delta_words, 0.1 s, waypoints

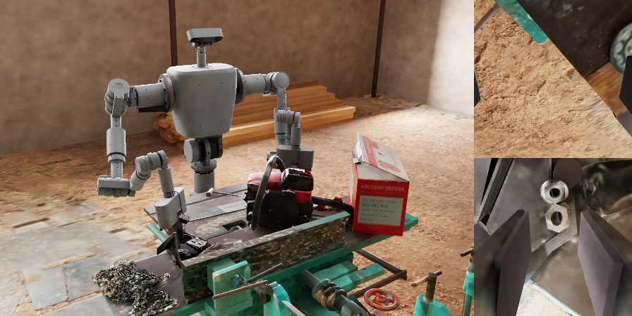R -202 826 1416, 13 99 -4, -30 0 -95, 29. L 245 813 1894, -1 100 8, -99 -2 12, 88. Camera 891, 0 34 94, 100 0 0

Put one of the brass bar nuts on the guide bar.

R down 17 near 2 tipleft 1 close 1 L left 4 cw 1 open 1
